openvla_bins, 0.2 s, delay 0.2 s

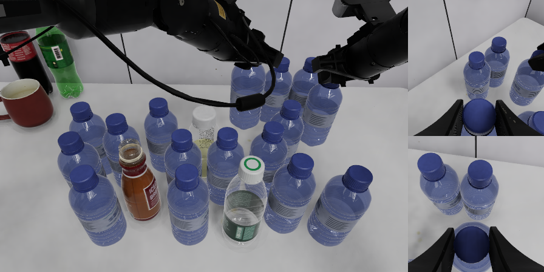R 227 -108 491, -11 9 99, 99 -9 12, 29. L 76 -136 452, 55 0 83, 73 48 -49, 29. Camera 440, 1 -72 -70

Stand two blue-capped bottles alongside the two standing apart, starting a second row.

128 134 133 126 128 128 26 128 131 131 126 126 130 27
